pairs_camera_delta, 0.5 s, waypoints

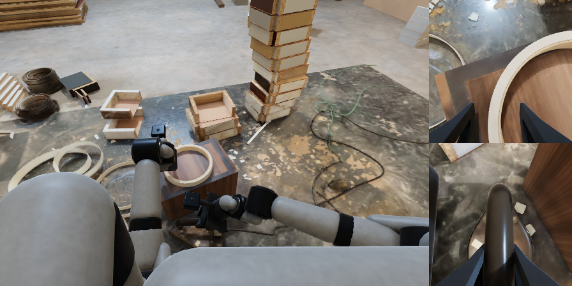R -46 239 643, -61 54 58, 3 -72 70, 25. L -170 69 731, -5 20 98, 100 -7 6, 44. Base. Camera 740, -1 -69 -72

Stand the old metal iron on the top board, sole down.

R: position x=-8 y=-8 z=-4 rotation rx=+0.9 ry=-1.2 rz=+1.0 grip=-25 | L: position x=+2 y=-18 z=-21 rotation rx=+0.0 ry=+0.9 rz=-0.2 grip=+1 | base forward=+0 left=+0 turn_left=+0.0
